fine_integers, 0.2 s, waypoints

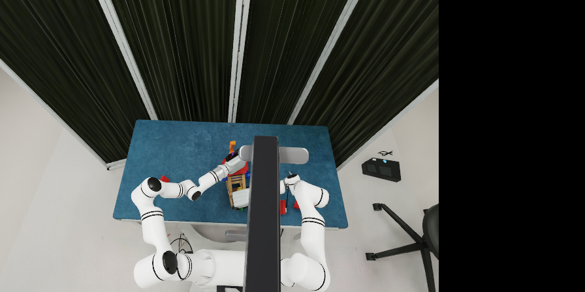R 287 -55 57, -24 -6 -97, -21 98 0, 18, tips -9 81 131, -8 124 137, -15 90 84, -33 89 79, -52 94 76. L 523 -3 204, 86 17 -49, 20 -98 1, 15, tips -7 73 133, -5 113 140, 5 84 86, 23 85 82, 42 91 79. Camera -11 51 1268, 48 1 -88, 4 -100 1
28710,-5544,5671,3083,-28733,437,1842,-944,8121,13074,-780,12388,13730,-1471,8971,8423,-3253,8915,7930,-5166,9431,7635,52283,-344,20359,-26180,-2778,-15383,1467,-715,7318,13341,-488,11266,13967,545,8359,8636,2332,8482,8175,4185,9132,7908

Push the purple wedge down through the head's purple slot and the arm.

28689,-5627,5553,3097,-28727,472,0,-943,8102,13081,-784,12442,13750,-1471,8971,8422,-3255,8915,7938,-5166,9431,7634,52204,-246,19579,-26214,-2748,-15232,0,-712,7300,13347,-488,11248,13958,551,8357,8657,2336,8481,8188,4185,9132,7908
